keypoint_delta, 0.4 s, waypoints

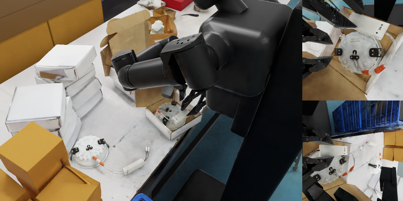R 170 945 896, -62 69 -37, -63 -16 76, 34. L 134 955 1007, 10 97 22, -91 0 41, 36. Camera 1040, 0 70 72, 100 0 0

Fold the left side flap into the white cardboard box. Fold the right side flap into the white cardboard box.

R482496492513517528554532475 L461473468522496507500495510
